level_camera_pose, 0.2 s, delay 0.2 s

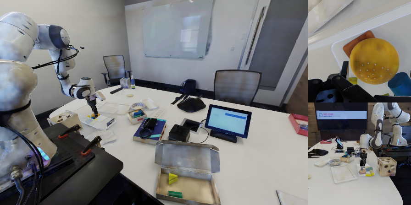R -548 590 950, -9 99 13, 59 16 -79, 81. Camera 633, -1 46 89, 100 2 0
R363648487491599513559516421081

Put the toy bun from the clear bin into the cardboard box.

R362655490490598514559518422081
